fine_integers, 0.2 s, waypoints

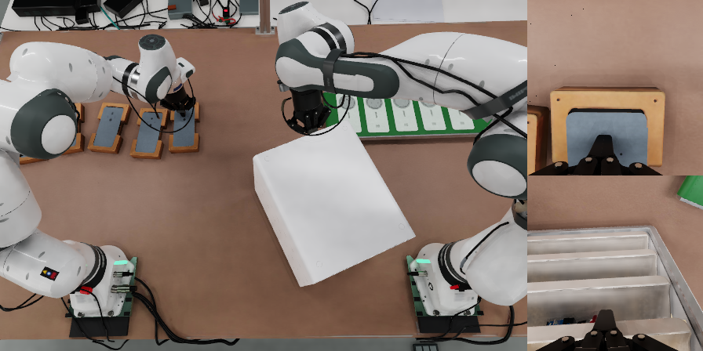R 340 -124 232, -45 -19 -87, 38 -93 0, 0. L 551 317 41, 0 1 -100, 4 -100 -1, 1. Camera -76 3 1047, 35 2 -94, -1 -100 -2
34005,-12418,23249,28921,5653,-7511,0,55090,31669,4061,-31276,-640,65,80

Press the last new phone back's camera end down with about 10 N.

35154,-12012,23486,28817,5761,-7638,1500,55143,31516,4345,-31387,-700,-13,6
